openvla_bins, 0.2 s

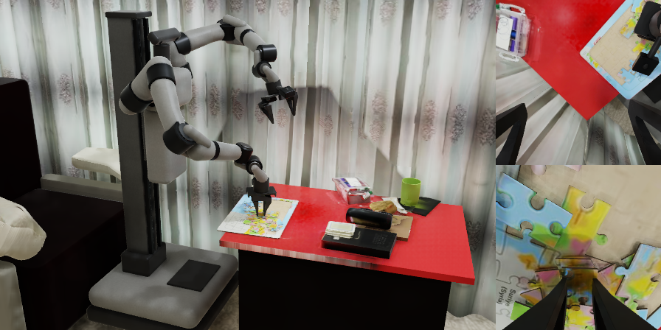R 47 175 1888, -1 94 34, 99 -3 12, 21. L 129 -178 1916, 29 93 21, -87 35 -34, 89. Camera 830, 0 -94 -34

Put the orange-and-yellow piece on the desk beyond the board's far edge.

128 116 126 129 127 129 48 128 128 128 128 128 128 253
